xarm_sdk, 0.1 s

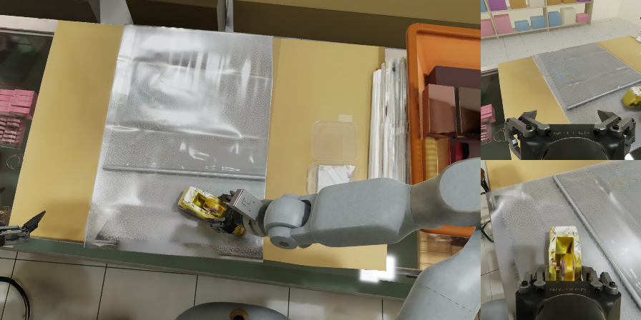R 360 84 42, 23 57 -79, 92 -38 0, 55. L 301 454 223, 75 -31 -58, -39 -92 -1, 102. Camera 103 -9 1155, 33 3 -94, 10 -100 0
right.set_servo_cartesian([360.3, 83.5, 41.6, -179.8, -37.7, 67.5])
right.set_gripper_position(455)
left.set_servo_cartesian([301.3, 454.4, 223.0, -179.1, -54.5, -23.7])
left.set_gripper_position(850)

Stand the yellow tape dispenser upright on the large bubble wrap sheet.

right.set_servo_cartesian([361.4, 83.7, 40.9, -179.9, -37.7, 67.6])
right.set_gripper_position(636)
